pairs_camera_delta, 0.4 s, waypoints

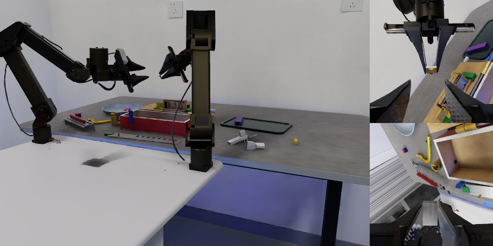R -88 -190 1307, -78 52 35, 37 83 -41, 17. L -156 -189 1258, 83 -8 56, 36 84 -41, 40. Camera 371, -1 -97 -26

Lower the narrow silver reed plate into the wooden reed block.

R: position x=-1 y=-6 z=-2 rotation rx=+0.3 ry=-0.3 rz=+0.8 grip=-17 | L: position x=+8 y=-1 z=+5 rotation rx=+0.0 ry=+0.2 rz=-0.7 grip=-8
